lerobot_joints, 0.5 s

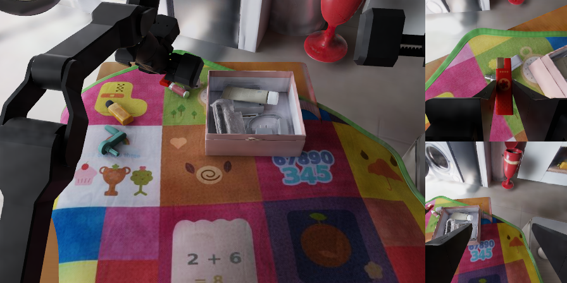R joints -10 70 75 -43 -1 -1, 351 -290 303, 78 -12 -61, -15 -99 0, 86. L joints -14 144 130 -43 8 13, 593 60 75, 50 -26 -83, -48 -88 -1, 18. Camera -18 -5 572, 63 -3 -78, -5 -100 0
{"right_j1.pos": -9.7, "right_j2.pos": 69.8, "right_j3.pos": 75.5, "right_j4.pos": -43.4, "right_j5.pos": -0.8, "right_j6.pos": -0.8, "right_grip.pos": 100, "left_j1.pos": -13.9, "left_j2.pos": 144.0, "left_j3.pos": 130.0, "left_j4.pos": -42.7, "left_j5.pos": 7.6, "left_j6.pos": 12.5, "left_grip.pos": 21}

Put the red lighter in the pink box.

{"right_j1.pos": -9.7, "right_j2.pos": 69.8, "right_j3.pos": 75.5, "right_j4.pos": -43.4, "right_j5.pos": -0.8, "right_j6.pos": -0.8, "right_grip.pos": 99, "left_j1.pos": -33.3, "left_j2.pos": 135.0, "left_j3.pos": 129.6, "left_j4.pos": -53.8, "left_j5.pos": 7.0, "left_j6.pos": 14.1, "left_grip.pos": 0}
